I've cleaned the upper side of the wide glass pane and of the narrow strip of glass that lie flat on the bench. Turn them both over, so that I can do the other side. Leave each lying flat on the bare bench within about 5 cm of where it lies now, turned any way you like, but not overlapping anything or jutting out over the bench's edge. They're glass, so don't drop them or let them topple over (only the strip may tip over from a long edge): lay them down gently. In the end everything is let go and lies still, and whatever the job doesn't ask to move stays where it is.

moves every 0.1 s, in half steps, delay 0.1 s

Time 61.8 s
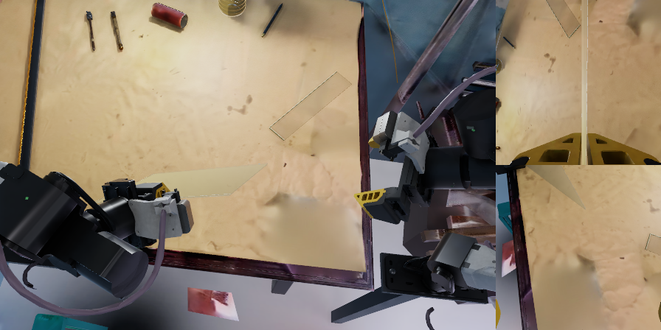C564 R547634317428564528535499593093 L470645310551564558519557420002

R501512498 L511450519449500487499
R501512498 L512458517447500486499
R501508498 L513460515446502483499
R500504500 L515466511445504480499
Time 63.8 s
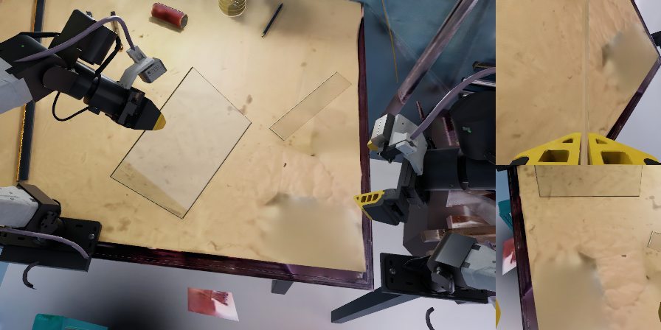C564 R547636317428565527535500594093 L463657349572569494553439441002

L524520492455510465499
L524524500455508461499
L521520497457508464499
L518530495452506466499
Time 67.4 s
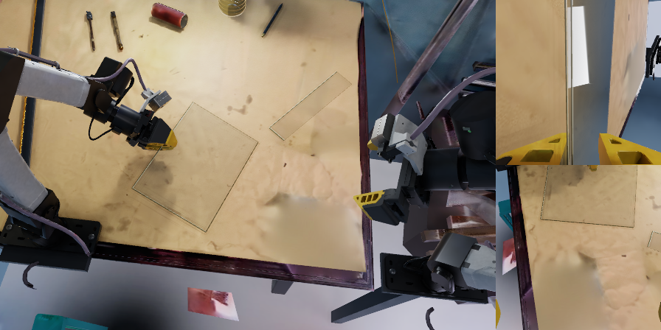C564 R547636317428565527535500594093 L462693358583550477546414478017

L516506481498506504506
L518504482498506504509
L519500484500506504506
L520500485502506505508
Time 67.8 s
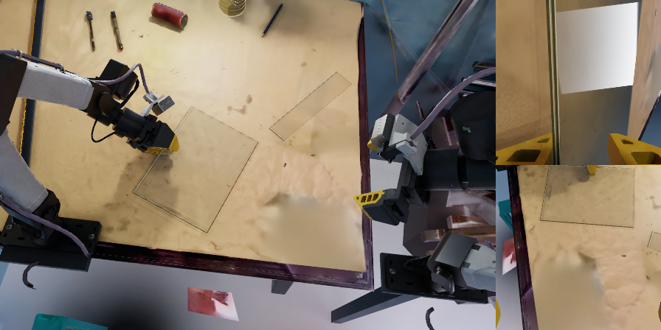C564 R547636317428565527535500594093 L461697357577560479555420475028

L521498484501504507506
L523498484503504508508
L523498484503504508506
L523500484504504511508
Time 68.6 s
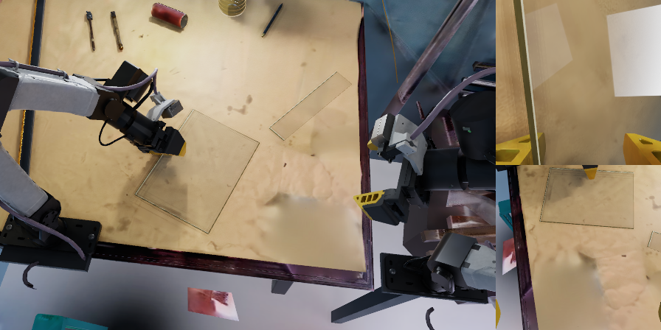C564 R547636317428565527535500594093 L463699356564575487568436465045

L515502487490504497500
L515502487491504496500
L515502487489504495500
L515502487489504495500
L515502487489504495500
L515502487491504496500
L515502487491504496500
L514502489491504496500
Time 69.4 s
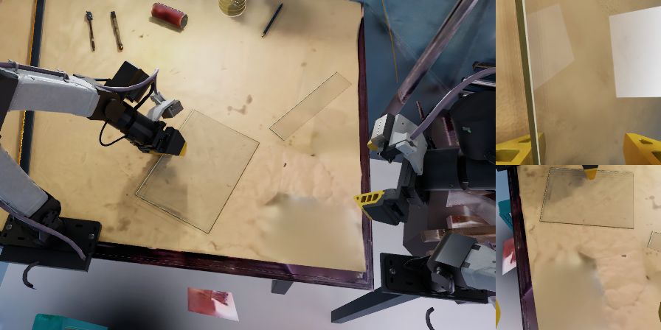C564 R547636317428565527535500594093 L463699356564576487569437465045

L510502489491504496500
L506502492491504496500
L503502495491504496500
L499502497491504496500
L496502498492506494500
L496502500492506494500
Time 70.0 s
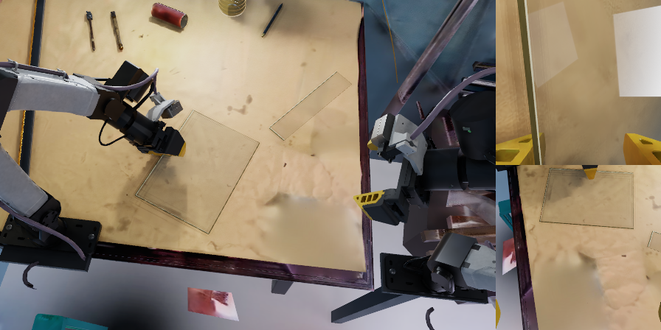C564 R547636317428565527535500594093 L462699356563577486570437466045

L496502503493506492500
L498502504495506493500
L496504505495504493500
L495504506495504493500
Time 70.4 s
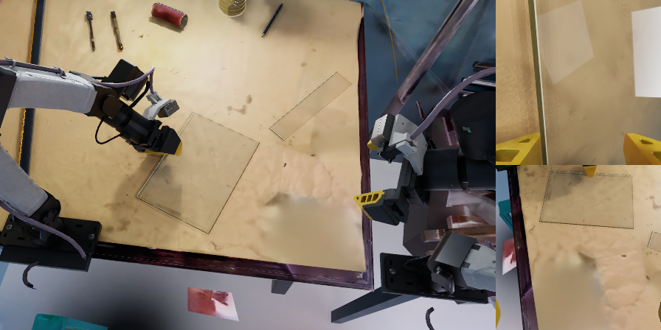C564 R547636317428565527535500594093 L460699357563576486569436466045

L492502507495504493500
L491502509495506493500
L489498510495506493500
L489492513496506494500
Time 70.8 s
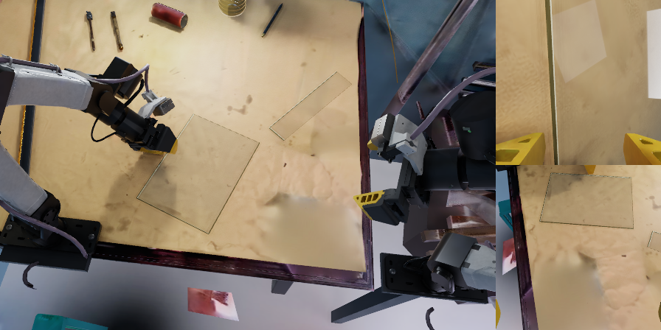C564 R547636317428565527535500594093 L457699358563576485569436467045

L489474513497504492500
L491456518500506491500
L496428522502506487500
L500402529508506484500
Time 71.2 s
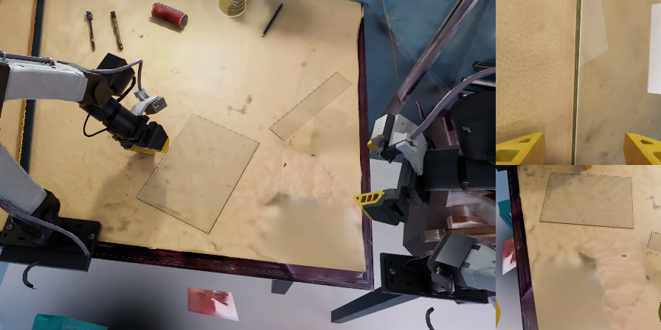C564 R547636317428565527535500594093 L452697357560578481572437471045

L502380532511506481540
L503372530511506481540
L503368530511504481527
L504368529510504483509
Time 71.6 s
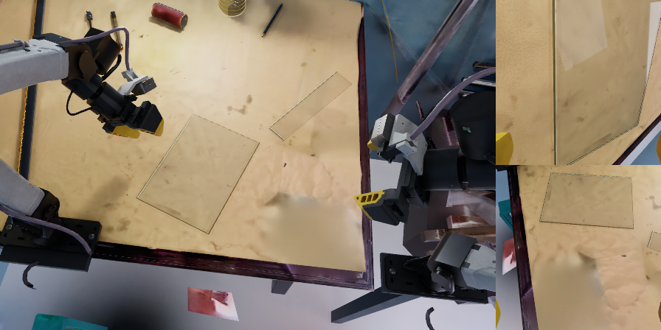C564 R547636317428565527535500594093 L449681360559578480572438470087

L510406525509504482500
L516444519509504482500
L515474510503504484500
L517478506501504485500
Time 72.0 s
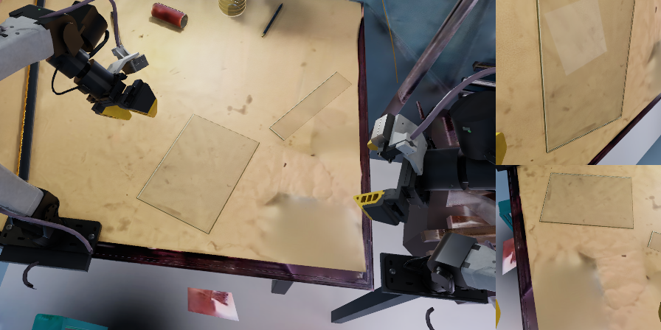C564 R547636317428565527535500594093 L448670363560578483571438467093

L517478506501502485500
L516478508501502485500
L517478506501502485500
L517478506501502485500
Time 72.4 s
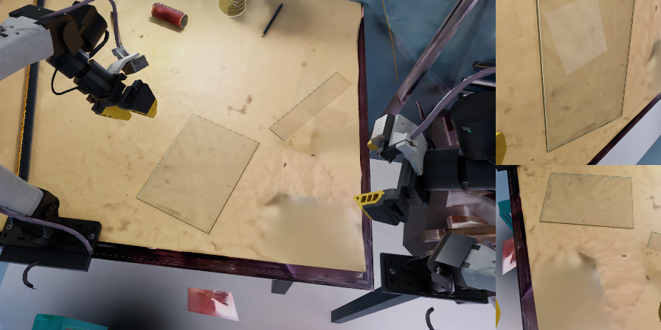C564 R547636317428565527535500594093 L448670362560578483571438467093

L517478506501502485500
L517478506501502485500
L517478506501502485500
L515480505500502487500
L514480507500502487500
L514482507500500487500
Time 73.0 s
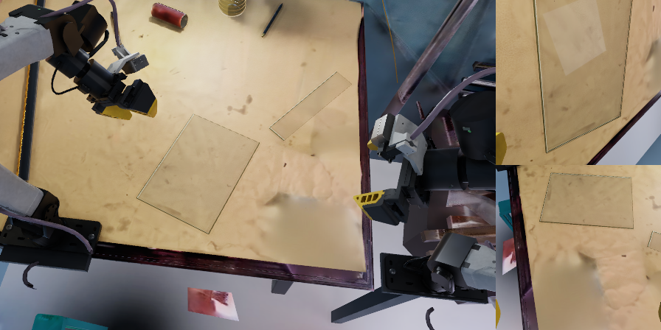C564 R547636317428565527535500594093 L448670363561578483570437466093

L513482506500500487500
L513484504499500488500
L513484504499502488500
L514484502499502488500
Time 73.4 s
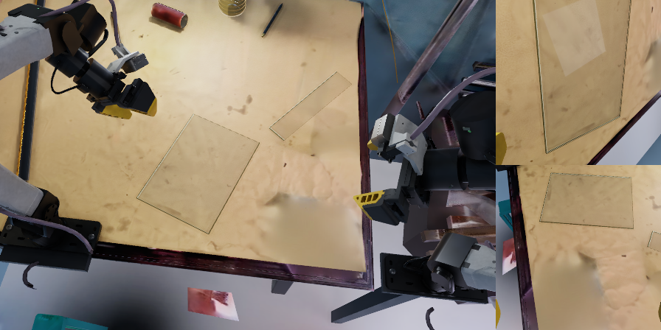C564 R547636317428565527535500594093 L448669363561577483570437466093

L513484504499502488500
L513484504499502488500
L513484504499500488500
L515484505500500487500
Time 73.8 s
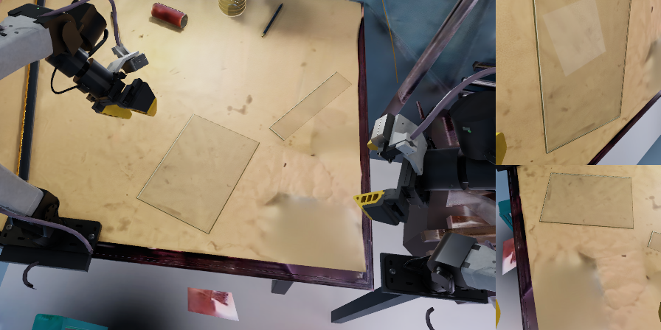C564 R547636317428565527535500594093 L448669363561577483570437466093

L513484504499500488500
L514484502499500488500
L513484504499500488500
L514484502499500488500
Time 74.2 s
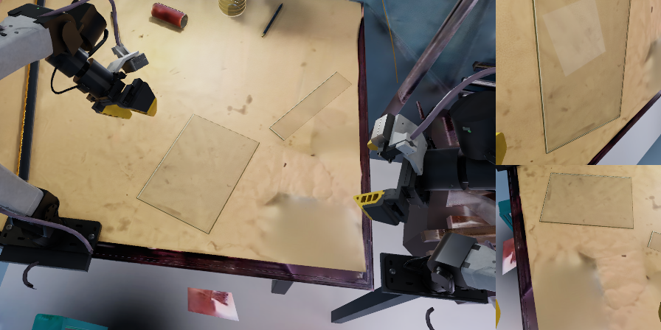C564 R547636317428565527535500594093 L448669363561577483570437466093

L514484502499500488500
L514486502499500488500
L513486504499500488500
L514484502499500488500
L514484502499500488500
L513484504499500488500
L513484504499500488500
L514486502499500488500
L514484502499500488500
done
